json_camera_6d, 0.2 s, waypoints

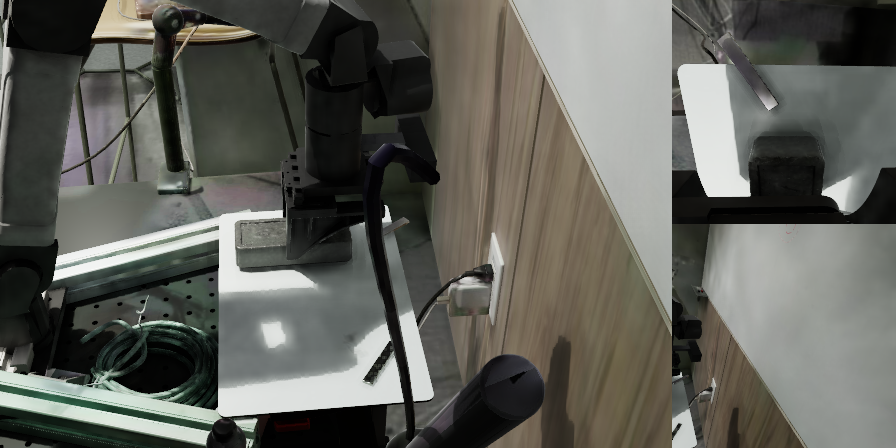R -50 12 929, -3 78 62, 12 62 -77, 46. Camera 674, 0 -78 -63
{"arm": {"position": [-0.050, 0.012, 0.929], "rotation": [0.992, -0.055, 0.111, 0.121, 0.622, -0.773], "gripper": 0.046}}

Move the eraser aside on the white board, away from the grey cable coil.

{"arm": {"position": [-0.054, 0.010, 0.930], "rotation": [0.994, -0.054, 0.092, 0.106, 0.626, -0.773], "gripper": 0.001}}
